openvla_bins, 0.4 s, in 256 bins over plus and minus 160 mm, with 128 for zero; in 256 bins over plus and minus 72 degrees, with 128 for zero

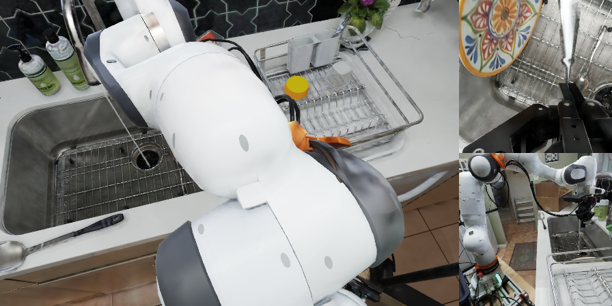R -105 -132 771, 18 48 86, -81 57 -15, 4. Camera 748, -2 -47 -88

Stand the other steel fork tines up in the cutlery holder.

198 76 106 170 151 169 0
